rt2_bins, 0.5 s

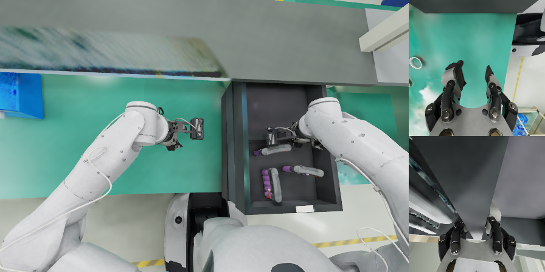R 398 -234 315, -9 -18 -98, 100 -2 -9, 30. L 396 210 313, -1 -39 -92, -100 2 0, 43. Camera 299 204 994, 15 -13 -98, -2 -99 12

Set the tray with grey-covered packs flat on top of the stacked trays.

0 129 129 120 129 126 126 255 128 128 128 128 128 128 161
